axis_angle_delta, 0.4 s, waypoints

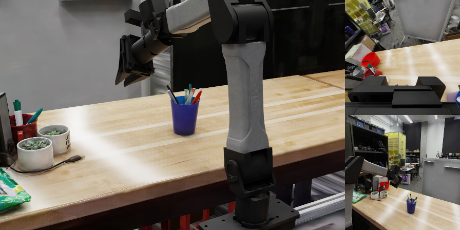R 486 45 164, 79 25 -55, 7 -94 -32, 24. Camera -572 520 490, 81 -48 -34, -51 -86 2

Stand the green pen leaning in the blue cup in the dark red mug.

position: -2.5 -15.7 0.4; rotation: -0.16 -0.11 0.98 7.5; gripper: 2.9
